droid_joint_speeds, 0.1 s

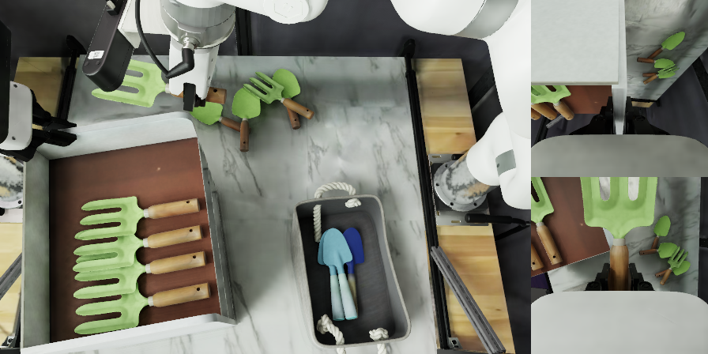R joints 1 16 -119 -1 93 7, -2 31 461, 3 17 -99, 99 -14 1, 21. L joints -27 -69 -30 25 69 -40, -40 244 395, 11 -63 -77, 98 18 0, 11. Camera -333 -72 1007, 34 0 -94, 1 -100 0

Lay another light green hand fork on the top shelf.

[0.47, 0.01, -0.02, 0.04, 0.04, -0.10, 1.00, 0.00, 0.00, 0.00, 0.00, 0.00, 0.00, 1.00]
